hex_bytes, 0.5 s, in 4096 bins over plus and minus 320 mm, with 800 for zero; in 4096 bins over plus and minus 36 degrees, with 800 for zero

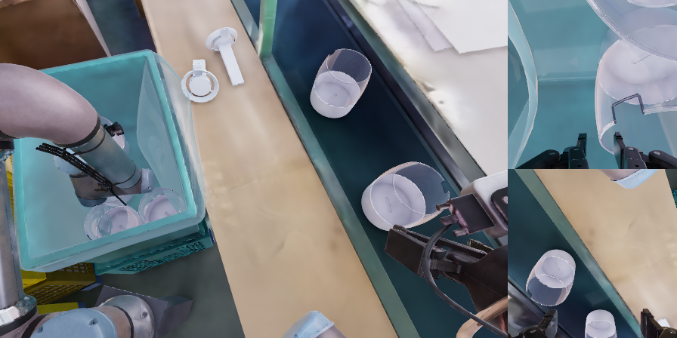R 242 325 54, 11 88 46, -98 2 20, 88. L -473 858 539, -10 64 76, -98 7 -19, 32. Camera 740, 6 91 41, 100 -6 0

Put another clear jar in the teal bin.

8008008008008008000006A369E6AA9358838F0A2A
